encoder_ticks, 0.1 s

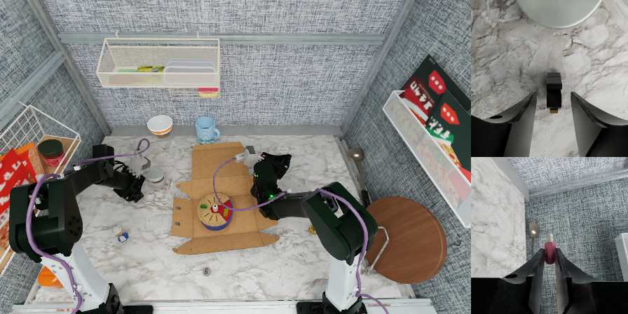R joints 31 112 54 54 55 -72, 460 -216 177, 91 -42 -3, -8 -24 97, 13. L joints 11 110 72 -33 23 47, 400 349 38, 38 -32 -87, -63 -77 1, 40. Camera -76 -17 806, 65 -2 -76, -2 -100 1
2401,3321,2661,2667,2678,1226,13,2179,3304,2871,1675,2308,2582,40

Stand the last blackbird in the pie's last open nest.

2401,3321,2661,2667,2678,1226,0,2178,3305,2872,1675,2301,2581,40
